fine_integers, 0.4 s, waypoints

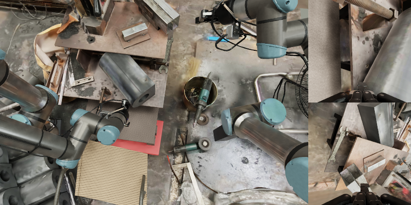R 338 -233 412, 43 54 -72, -22 84 50, 0. L 120 97 62, 62 -17 -77, 74 -21 64, 0. Camera -186 -29 1035, 31 -1 -95, -7 -100 -1
33825,-23251,41161,-1207,25306,7668,16,11998,9734,6213,20159,15350,5636,0

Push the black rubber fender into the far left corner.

33825,-23254,41153,-1212,25303,7679,6,12845,7981,6888,19812,15740,5776,0
